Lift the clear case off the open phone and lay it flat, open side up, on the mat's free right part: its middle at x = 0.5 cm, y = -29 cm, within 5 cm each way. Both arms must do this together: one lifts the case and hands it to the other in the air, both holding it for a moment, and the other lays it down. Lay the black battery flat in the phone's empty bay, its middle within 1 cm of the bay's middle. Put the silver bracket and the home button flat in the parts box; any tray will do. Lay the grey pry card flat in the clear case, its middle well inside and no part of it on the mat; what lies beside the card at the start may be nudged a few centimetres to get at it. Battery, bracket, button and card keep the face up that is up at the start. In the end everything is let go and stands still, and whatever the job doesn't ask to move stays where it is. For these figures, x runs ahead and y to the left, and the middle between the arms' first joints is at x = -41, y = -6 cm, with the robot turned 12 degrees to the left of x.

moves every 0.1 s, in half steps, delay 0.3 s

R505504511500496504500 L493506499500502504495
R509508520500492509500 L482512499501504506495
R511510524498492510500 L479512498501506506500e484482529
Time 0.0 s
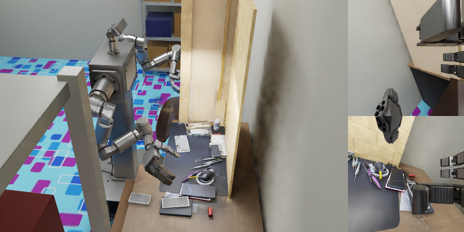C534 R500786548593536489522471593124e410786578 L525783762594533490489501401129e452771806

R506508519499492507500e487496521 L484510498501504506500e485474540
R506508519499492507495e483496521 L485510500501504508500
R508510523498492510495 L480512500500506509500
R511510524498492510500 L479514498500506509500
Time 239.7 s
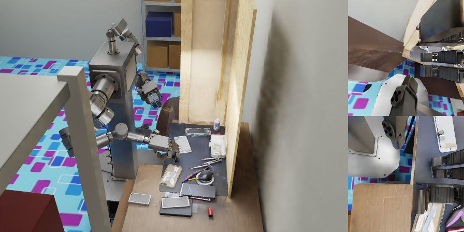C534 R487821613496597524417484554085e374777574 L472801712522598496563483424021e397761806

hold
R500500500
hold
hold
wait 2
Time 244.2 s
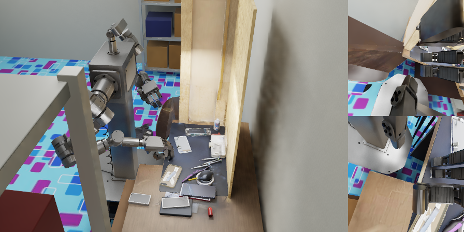C534 R478821612491597522407484532084e373776553 L472801712522598496563483424021e397761806

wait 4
R498500496500494500500
R497500493500486500500
R493504490500482500500
R493506490500482500500
R493504490500482500500
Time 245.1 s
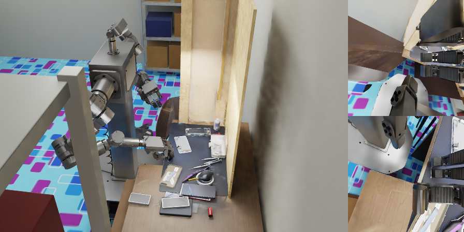C534 R478821612490597522406484530084e374776552 L472801712522598496563483424021e397761806

R493502490500482500500
R492502488500482500500
R494500487500484500500
R497500493501490502500
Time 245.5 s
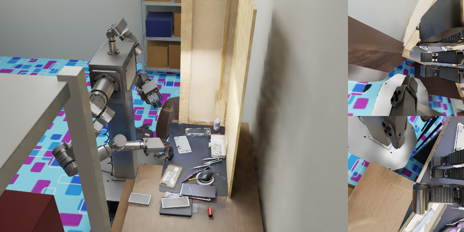C534 R477821610488597520403485517084e380774538 L472801712522598496563483424021e397761806

R498500495501490502500
R497500493500488500500
R499502492500488500500
R498502496500494500500
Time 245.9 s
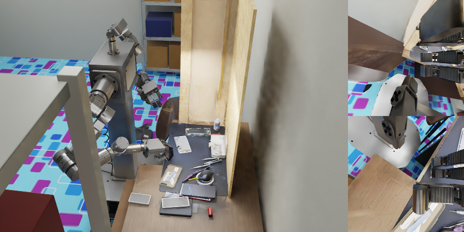C534 R476821608486597518401485506084e386771527 L472801712522598496563483424021e397761806

R498500496500494500500
R499500494500492500500
R499500494498492501500
R498502495498492501500
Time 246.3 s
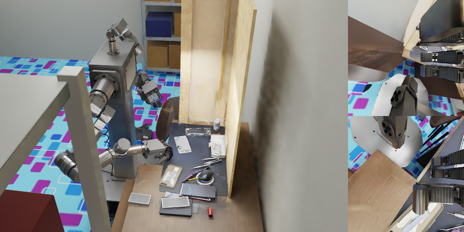C534 R476821606485597517401485499084e390768522 L472801712522598496563483424021e397761806

hold
R499500498500496500500
R498500496501494502500
R499500494501492502500
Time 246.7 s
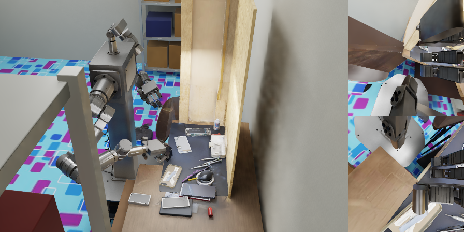C534 R475821605484597516401485493084e394766518 L472801712522598496563483424021e397761806

R499500494500492500500
R500502496500494500500
R498502496500496500500
R498500496500494500500
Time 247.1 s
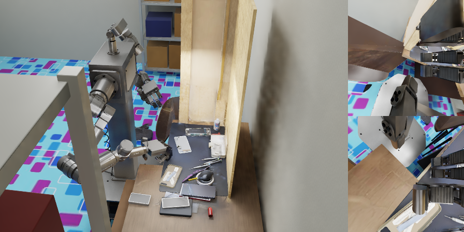C534 R475821605483597515402484489084e396765515 L472801712522598496563483424021e397761806

R498500496500494500500
R500500496500494500500
R499500494500492500500
R498502496
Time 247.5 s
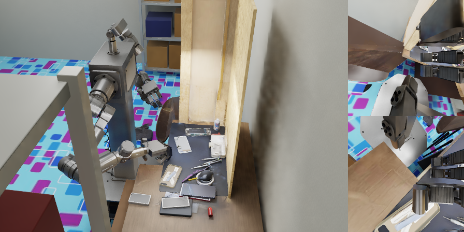C534 R475821604482597514402485484084e398763513 L472801712522598496563483424021e397761806

hold
hold
hold
hold
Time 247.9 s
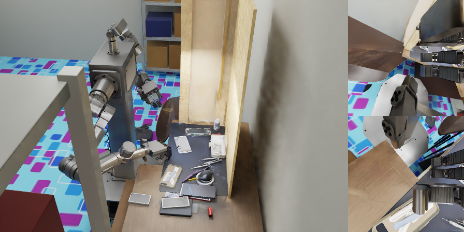C534 R475821603482597514403485480084e399761512 L472801712522598496563483424021e397761806

hold
R500498500
R502496499
hold
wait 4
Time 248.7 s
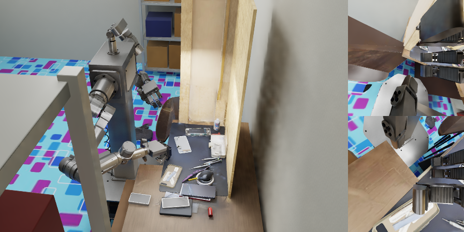C534 R475821603481597514403484480084e400761511 L472801712522598496563483424021e397761806

R501500497500494500500
R499502494500488500500
R499504494500490500500
R499504494500492500500
R502502495500492500500
R502502495500492500500
R501500493500492500500
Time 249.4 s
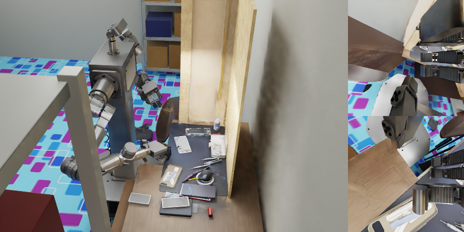C534 R475821602481597513405485474084e402759509 L472801712522598496563483424021e397761806

R500500496500494500500
R500500496500494500500
R500500496500492500500
R502500495500492500500
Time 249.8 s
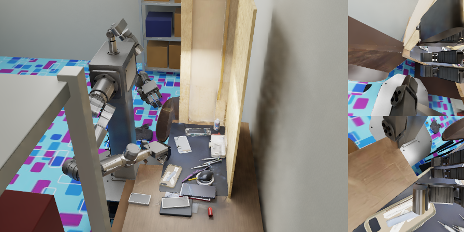C534 R475821601480597512406485468084e405758508 L472801712522598496563483424021e397761806

R502500495500494500500
R500500496498494501500
R500500496498492501500
R502500495500492500500
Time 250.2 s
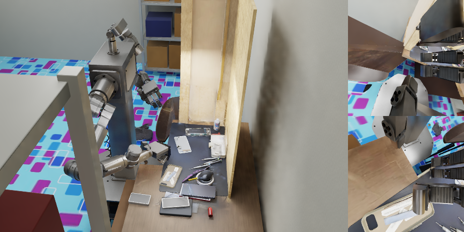C534 R475821600480597511408485463084e407757507 L472801712522598496563483424021e397761806

R502500495500492500500
R500500496500494500500
hold
hold
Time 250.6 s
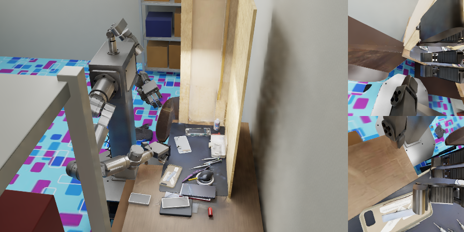C534 R476821599479597509411484458084e409756506 L472801712522598496563483424021e397761806

hold
hold
hold
hold
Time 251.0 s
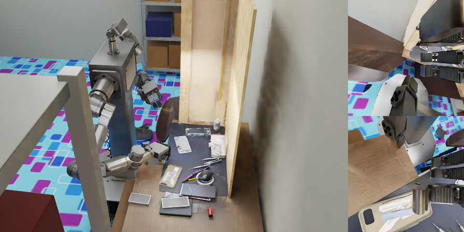C534 R476821599479597508411484456084e410755506 L472801712522598496563483424021e397761806

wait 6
R507496506
R514492511
R513482510499504494491
R514474507500510489491
R509478505501518482493
R507482501500522476490
R504486505502524475493
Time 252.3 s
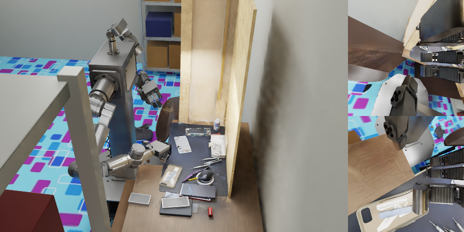C534 R477819601480598509410486459072e410756506 L472801712522598496563483424021e397761806

R504488505502526475489
R509498509502526475496
R515508513502526475500
R515510515503524477500
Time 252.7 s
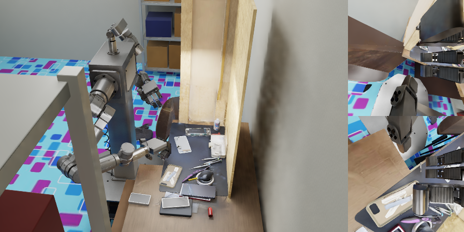C534 R479816601500599510404503474048e391763518 L472801712522598496563483424021e397761806

R515510513504522479500
R511506510502516486500
R511504510503516488493
R510506509502516484493
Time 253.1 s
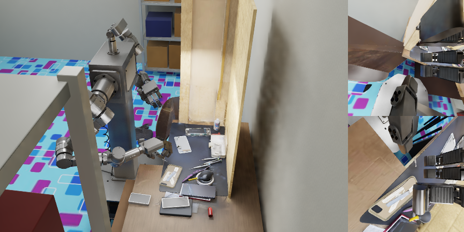C534 R482816603519598509403520489039e370771549 L472801712522598496563483424021e397761806

R511506510502516486500
R507504506502510490500
R505504506503508492495
R510504507500510489495
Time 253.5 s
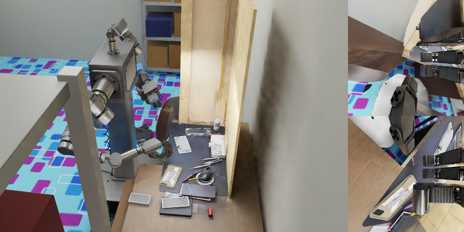C534 R484818605534594506406533503031e367771574 L472801712522598496563483424021e397761806

R510502507501510488500
R507504506502510490500
R507504506501510493500
R505500502500504496500
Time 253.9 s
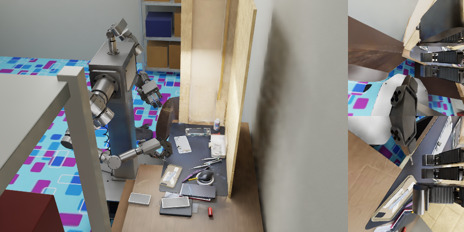C534 R486820607541591503409540510025e370771584 L472801712522598496563483424021e397761806

R503502501500504496496
R505504502500508491500
R506504504500508491500
R503504503501506493500
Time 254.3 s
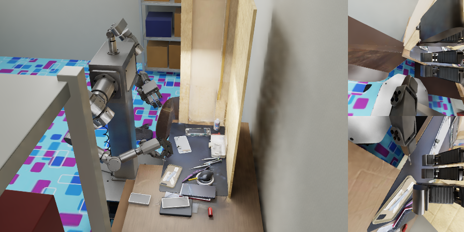C534 R487820607546589502412545515024e373770590 L472801712522598496563483424021e397761806

R503502501502506495500
R503502503500506496500
R503502503499504494500
R503502501499504494500
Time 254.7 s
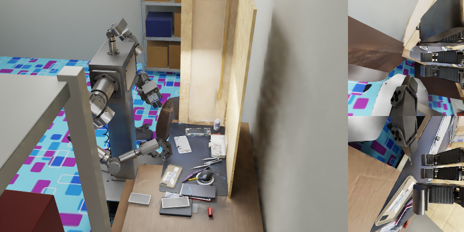C534 R487821608550586500415549519020e376771593 L472801712522598496563483424021e397761806

R503502501500504496500
R502502499500504496500
R502504499500506496500e505508491
R502504499500506496500e506508489
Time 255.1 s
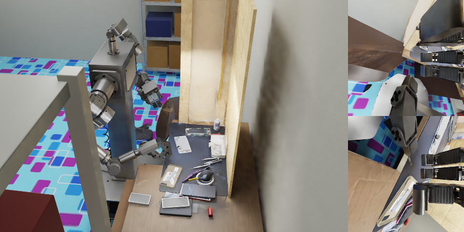C534 R488822608554584498418553522020e378772595 L472801712522598496563483424021e397761806

R500504500500504496500
R499504498500504496500
R501504497499506494500
hold
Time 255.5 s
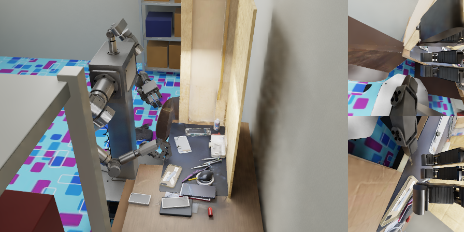C534 R488823608556583495421555526020e380773594 L472801712522598496563483424021e397761806

hold
hold
hold
hold
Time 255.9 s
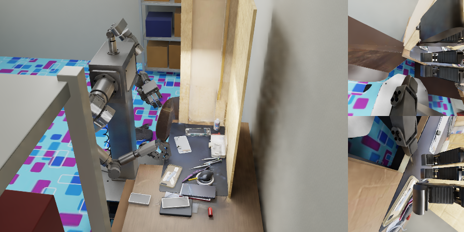C534 R488824608559581494423558527020e383774594 L472801712522598496563483424021e397761806

R498504501
R499508503
R499508503502498499500
R501506502
R500506500
R498506501
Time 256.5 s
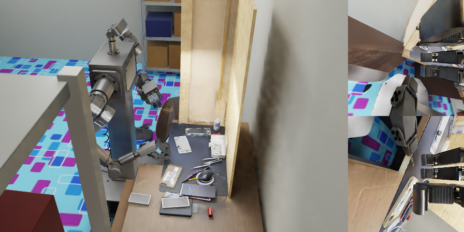C534 R488824608559581494423558527020e383774594 L472801712522598496563483424021e397761806

R498506501
R500504500
R501504502e499504487
R500504500e499506487
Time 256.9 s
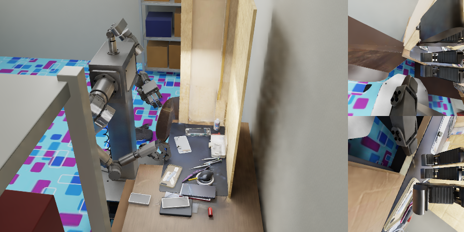C534 R488826609559580495423558528020e385775593 L472801712522598496563483424021e397761806

R500504500
R500504500
R500506500
R500506500
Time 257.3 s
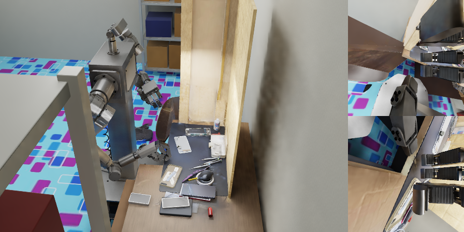C534 R488827609559580495424558528020e385776591 L472801712522598496563483424021e397761806

R500504500
R501504497
R501504497
R500504500
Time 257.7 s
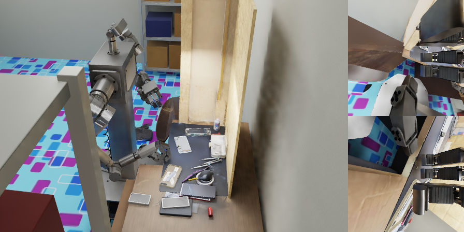C534 R488828609559580495423558528020e386776591 L472801712522598496563483424021e397761806

hold
hold
hold
hold
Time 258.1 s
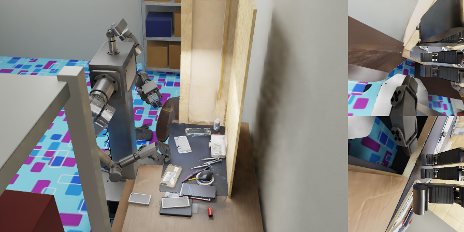C534 R488829609559580495423558528020e387777591 L472801712522598496563483424021e397761806

R502500499
R504500498
R503500497
R504500498
R505500498
R505500498
R504500498
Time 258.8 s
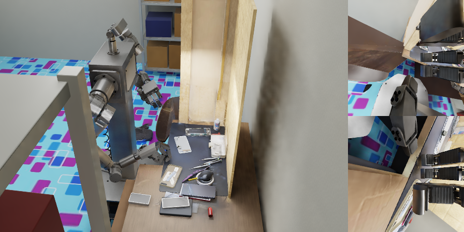C534 R488828609559580495424558528020e387777590 L472801712522598496563483424021e397761806

R503500497
R503500497
R504500498
R505500498
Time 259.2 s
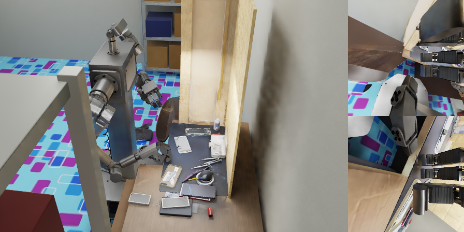C534 R489829609559580495424558528020e388777590 L472801712522598496563483424021e397761806

R505500496
R503500497
R504500498
R504500498
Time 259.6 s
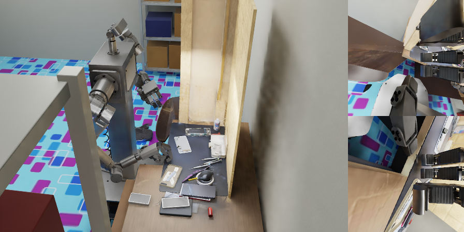C534 R490829608559580495423558528020e388777590 L472801712522598496563483424021e397761806

R505500498
R505500498
R503500497
R503500497
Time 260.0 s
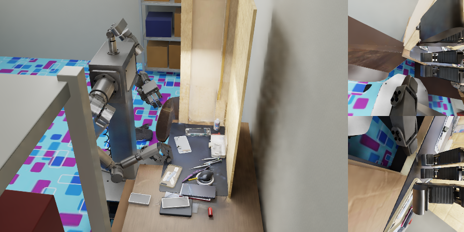C534 R491829608559580495423558528020e388777590 L472801712522598496563483424021e397761806

R505500498
R505500498
R500500500
R500500500
